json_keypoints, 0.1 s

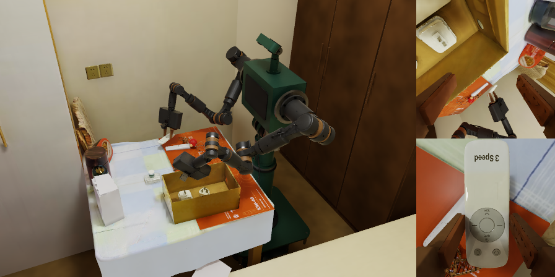R 475 -278 74, 25 23 -94, 52 -85 -7, 38. L 535 198 185, 28 -62 -73, 75 -33 57, 54. Camera 873 1473 1270, -28 -78 -56, -94 34 0
{"right": {"points": [445.7, -305.3, 186.8, 460.0, -252.9, 75.9, 490.4, -302.2, 71.8]}, "left": {"points": [501.0, 272.9, 272.8, 563.0, 185.7, 206.8, 507.2, 210.1, 164.1]}}

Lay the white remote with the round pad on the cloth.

{"right": {"points": [451.5, -306.9, 184.7, 471.6, -261.6, 73.6, 492.0, -296.7, 70.4]}, "left": {"points": [499.7, 270.3, 273.2, 561.4, 182.7, 207.8, 506.1, 206.7, 165.1]}}
